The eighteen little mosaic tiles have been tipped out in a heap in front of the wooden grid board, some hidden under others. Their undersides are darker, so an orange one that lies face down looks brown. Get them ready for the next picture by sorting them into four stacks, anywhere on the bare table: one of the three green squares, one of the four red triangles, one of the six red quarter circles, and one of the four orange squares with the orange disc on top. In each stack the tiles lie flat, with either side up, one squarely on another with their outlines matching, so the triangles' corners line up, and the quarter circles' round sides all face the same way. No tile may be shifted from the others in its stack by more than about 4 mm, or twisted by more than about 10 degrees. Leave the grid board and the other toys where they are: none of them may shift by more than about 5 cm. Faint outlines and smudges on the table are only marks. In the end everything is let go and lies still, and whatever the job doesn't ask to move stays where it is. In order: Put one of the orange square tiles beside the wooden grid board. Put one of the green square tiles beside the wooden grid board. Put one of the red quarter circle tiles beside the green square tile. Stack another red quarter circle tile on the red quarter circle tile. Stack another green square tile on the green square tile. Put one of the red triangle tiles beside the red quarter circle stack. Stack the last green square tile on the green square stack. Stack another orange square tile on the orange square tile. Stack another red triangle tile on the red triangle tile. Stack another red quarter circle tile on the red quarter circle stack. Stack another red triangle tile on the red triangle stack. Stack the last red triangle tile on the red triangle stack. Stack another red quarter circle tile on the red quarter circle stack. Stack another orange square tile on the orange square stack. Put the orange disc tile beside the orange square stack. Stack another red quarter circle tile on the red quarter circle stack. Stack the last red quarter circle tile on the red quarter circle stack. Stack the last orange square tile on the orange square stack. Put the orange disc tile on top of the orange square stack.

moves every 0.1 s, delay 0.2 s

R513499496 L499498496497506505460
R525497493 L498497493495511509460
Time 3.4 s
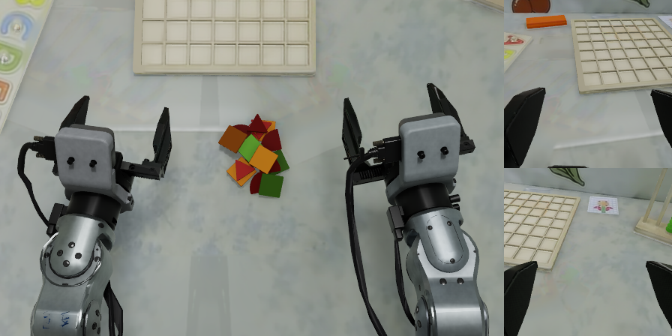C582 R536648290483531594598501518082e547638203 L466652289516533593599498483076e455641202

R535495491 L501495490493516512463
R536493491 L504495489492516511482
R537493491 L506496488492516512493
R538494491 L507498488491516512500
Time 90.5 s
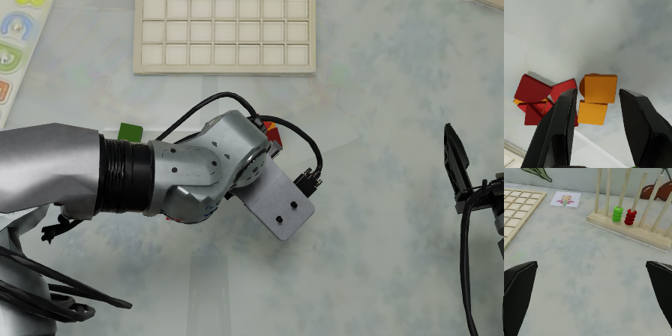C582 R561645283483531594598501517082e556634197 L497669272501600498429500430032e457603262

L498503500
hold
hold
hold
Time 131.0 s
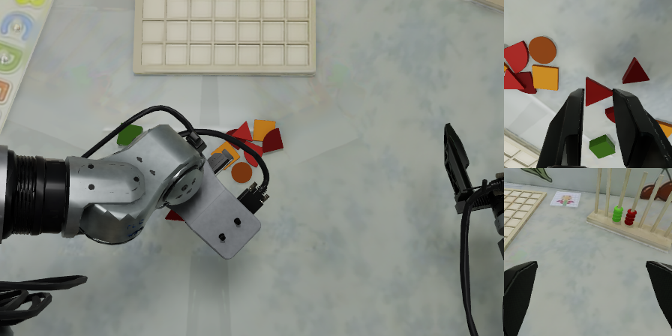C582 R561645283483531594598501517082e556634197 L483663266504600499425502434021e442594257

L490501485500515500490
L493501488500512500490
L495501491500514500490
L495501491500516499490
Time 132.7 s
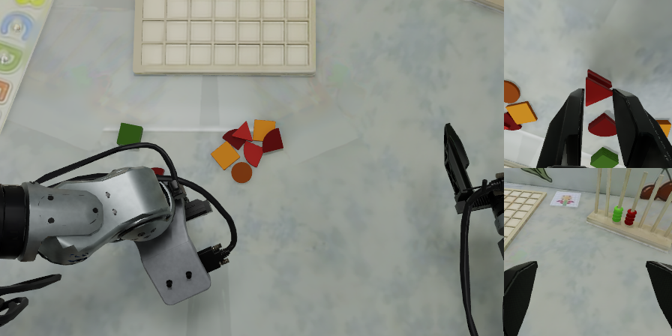C582 R561645283483531594598501517082e556634197 L479665260505600498408504460021e437594253

hold
hold
hold
L499503500
L499506501500499501490
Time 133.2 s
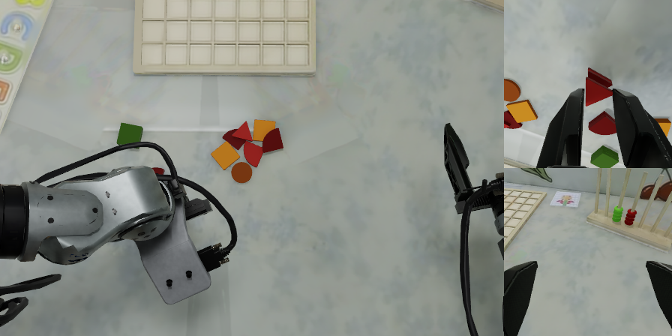C582 R561645283483531594598501517082e556634197 L479666260505600498408504460021e437594253

L498509501
L498508501
L499507502
L499507501
L499506501
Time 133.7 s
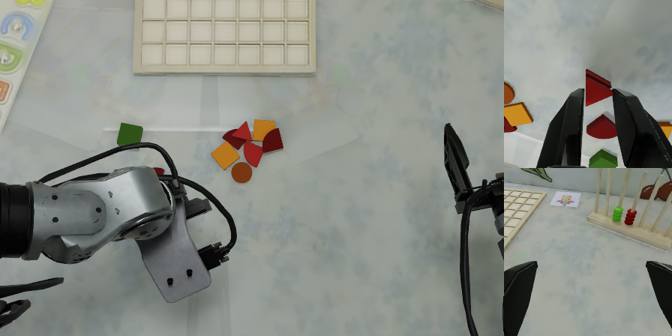C582 R561645283483531594598501517082e556634197 L478667260504600498409503459021e437595253

L499504500
L500502499
L500502499
L500502499
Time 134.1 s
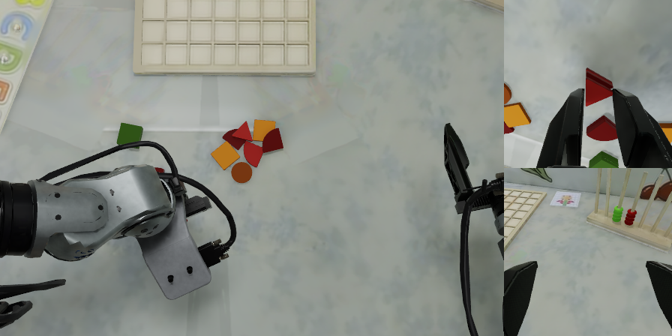C582 R561645283483531594598501517082e556634197 L478668261504600499409503459021e438596254

hold
hold
hold
L501500499
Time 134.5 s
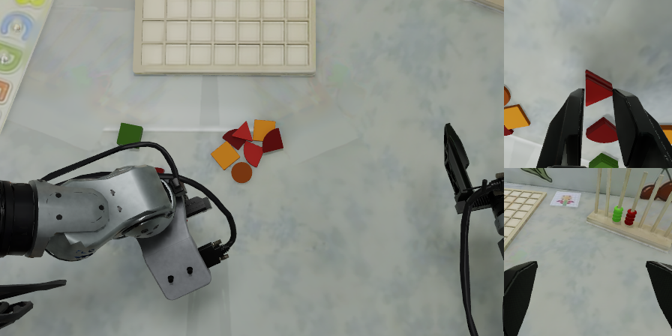C582 R561645283483531594598501517082e556634197 L478669260504600498409503459021e438596254

L501500499
L501500499
hold
hold
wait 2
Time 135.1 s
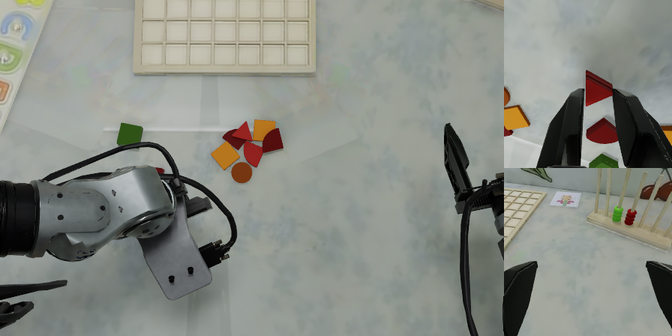C582 R561645283483531594598501517082e556634197 L478669260504600498409502459021e438596254

L500500499500500501514
L500500499500500501508
L500500500500500500505
hold
hold
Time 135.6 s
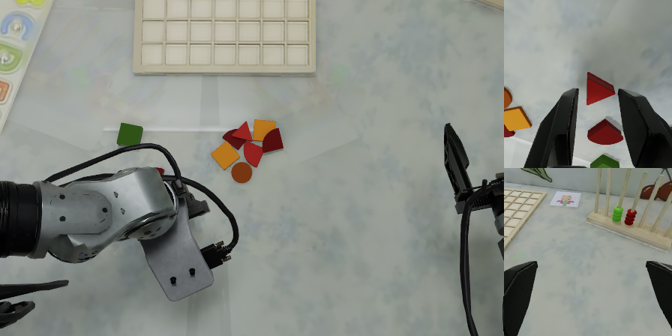C582 R561645283483531594598501517082e556634197 L478669260503600499409503459029e438596254

hold
hold
L499493501
L500486501
L504484504500492501500
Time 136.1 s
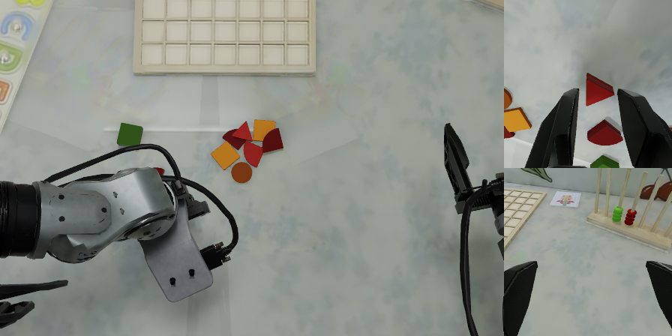C582 R561645283483531594598501517082e556634197 L478668261503600499409503459029e438595254

L509487505499484501500
L514490514499478501500
L519491521500476501500
L523493529499476501500
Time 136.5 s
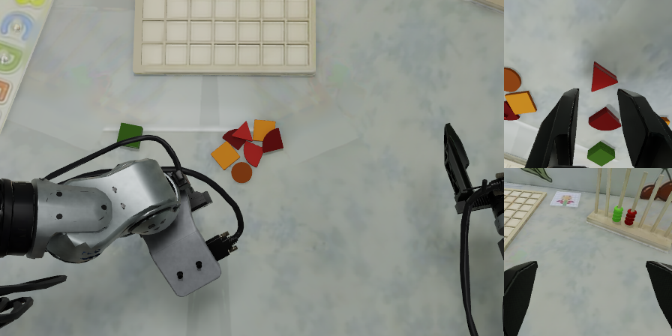C582 R561645283483531594598501517082e556634197 L481664263503600499417501445029e441595256

L524494533500475501500
L517495525500482501500
L517496525500482501500
L518496526500482501500
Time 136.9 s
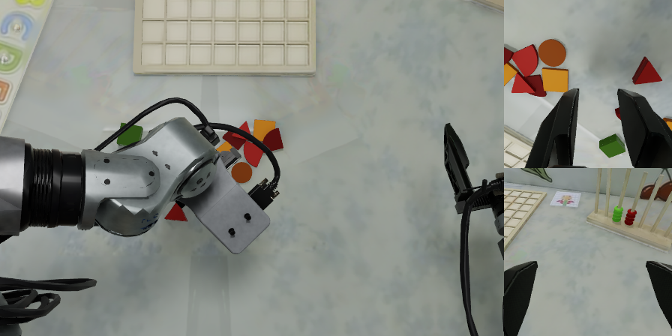C582 R561645283483531594598501517082e556634197 L488663272501600499432500426029e449597260

L518496524500484500500
L514496522500484500500
L513497519501485500500
L513497518501486500500
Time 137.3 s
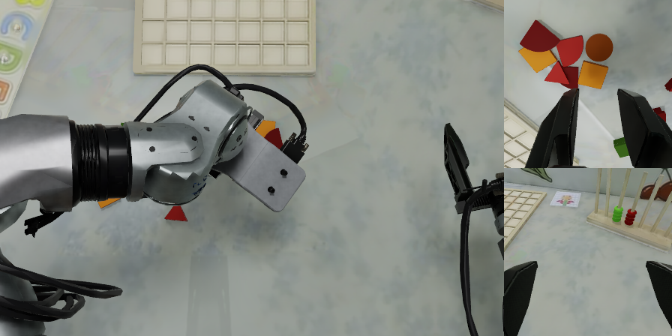C582 R561645283483531594598501517082e556634197 L494662279500600499446499416029e456599263

L509497514501489500500
L508497512500487500500
L508497510500485500500
L507497509500484500500
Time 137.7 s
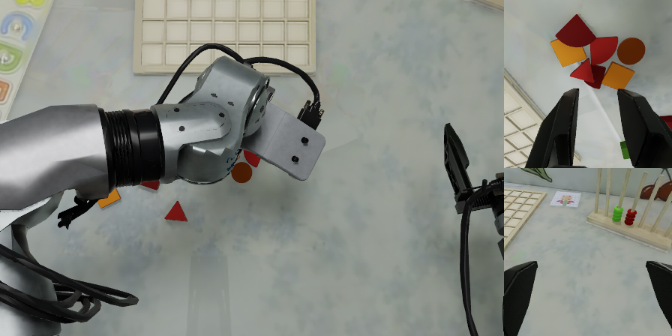C582 R561645283483531594598501517082e556634197 L497662283499600499457499410029e461600263

L504500507501486500500
L503503505501488500500
L503505504501489500500
L502502504501493500500
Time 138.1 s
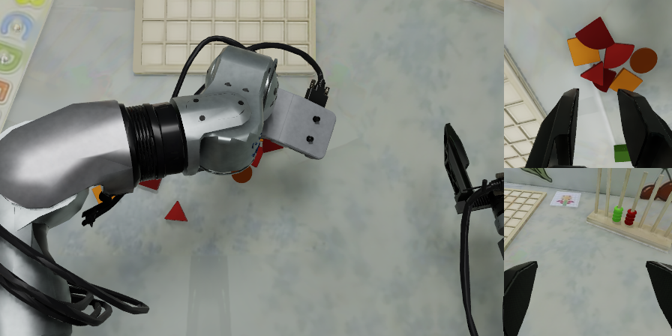C582 R561645283483531594598501517082e556634197 L498663285498600498471498404029e464602264

L502499504501496499500
L502498503
L502498502
L502498502
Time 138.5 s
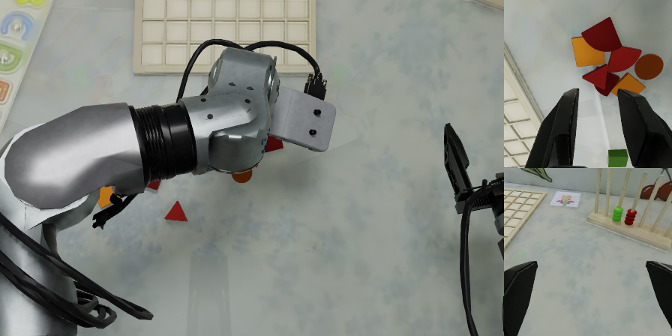C582 R561645283483531594598501517082e556634197 L498664285498600498477498403029e465603263

L502497502
L501498502
L501498502
L501498501
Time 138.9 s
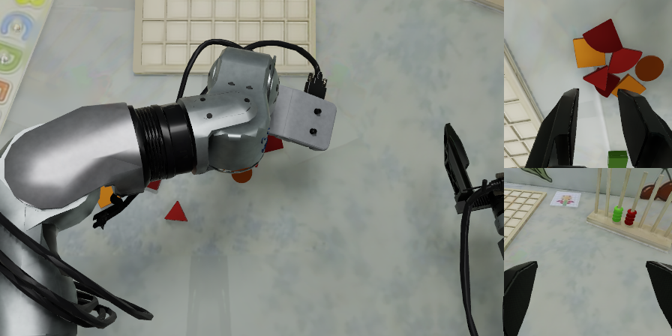C582 R561645283483531594598501517082e556634197 L498664285499600498478498403029e465603263

L501498501
hold
hold
hold
hold
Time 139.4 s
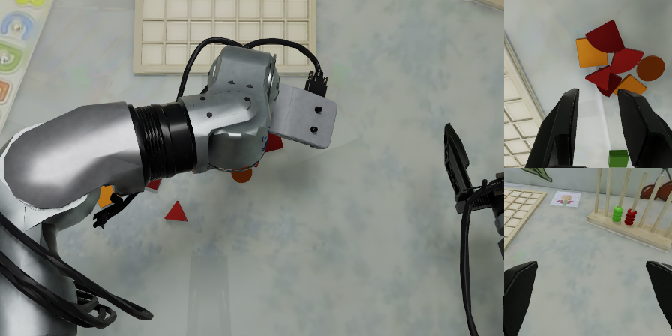C582 R561645283483531594598501517082e556634197 L498664286499600499478499402029e466603263

L500505500502502502500
L499509501504502503500
L498512501504503504500
L497512501504502504500
L497511501502501503500
L496511501
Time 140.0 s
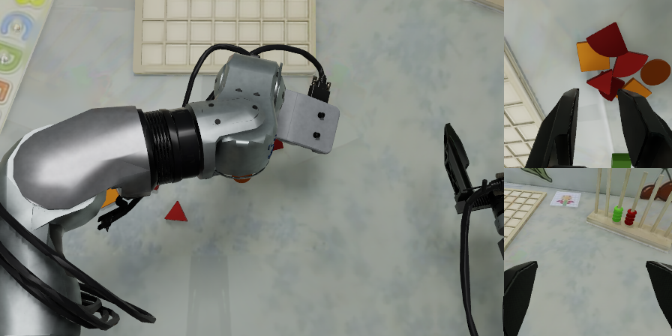C582 R561645283483531594598501517082e556634197 L499667286496600503475502403029e467604263

L496510501
L497509501
L498507501
L498506500
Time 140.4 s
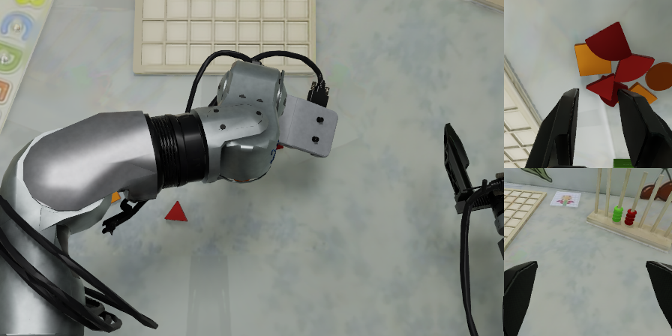C582 R561645283483531594598501517082e556634197 L498669286495600503476502403029e467606263

L498504500
L498503499
L498503499
L498503499
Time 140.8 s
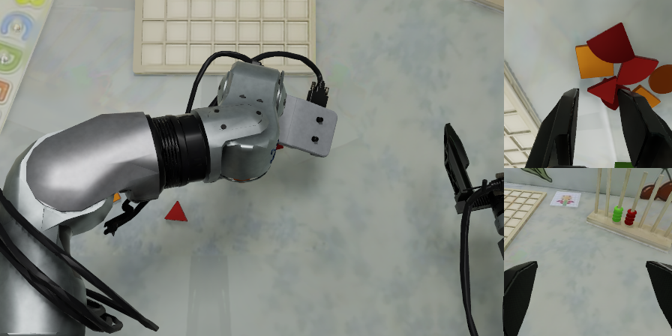C582 R561645283483531594598501517082e556634197 L498670286495600504476502403029e467606263

L498503500
hold
hold
hold
hold
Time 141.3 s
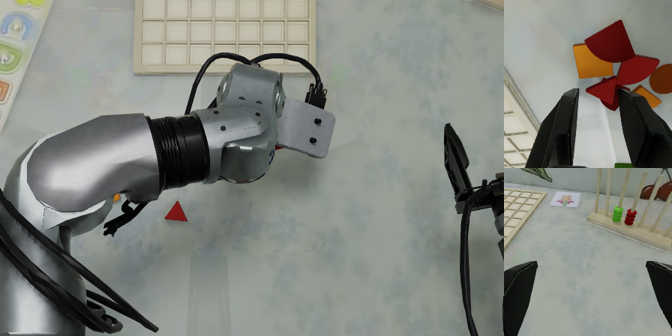C582 R561645283483531594598501517082e556634197 L498670286494600504475502403029e467607263

L500500500500500500484
L501500500500500500484
L501500500500500500490
L500500500500500500493
L500500500500500500493
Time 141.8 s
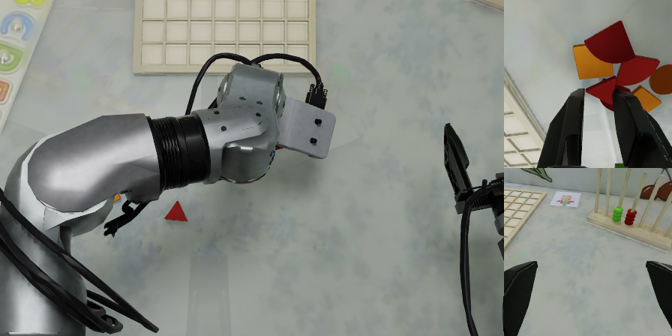C582 R561645283483531594598501517082e556634197 L498670286494600504475502403020e467606263

L500500500500500500493
L500492500
L500485499
L494481492500498499490
L489482482499496497490
L483486472499495497490
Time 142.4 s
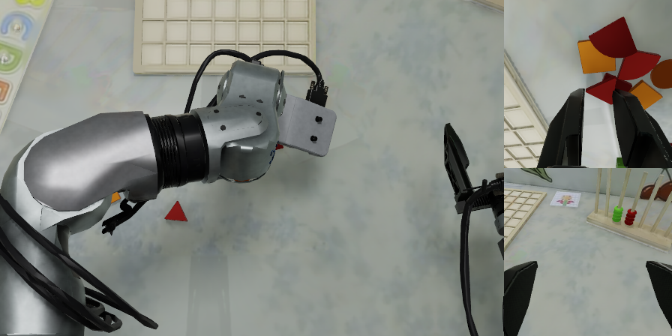C582 R561645283483531594598501517082e556634197 L496666286494600505477503403020e464605263

L481490467499496497490
L479493463498497497490
L478494464499497497490
L480495467499498497490
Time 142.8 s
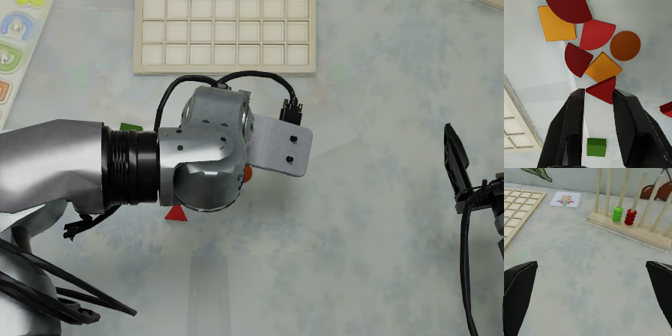C582 R561645283483531594598501517082e556634197 L488664275497600503483503402020e455605261

L483495472500498498490
L486495477
L492497484
L492499484497498499490
